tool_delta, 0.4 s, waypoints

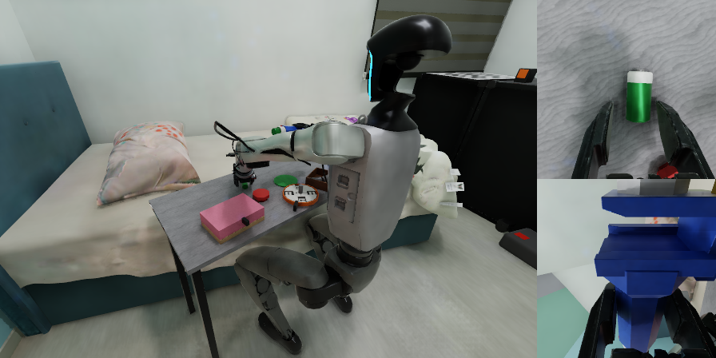R 89 264 816, -65 3 76, -15 97 -17, 40. L -94 454 766, -11 86 49, 98 0 21, 42. Camera 563, 0 49 87, 100 0 0

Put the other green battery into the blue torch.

R500500500500500500460 L496501501500499501501
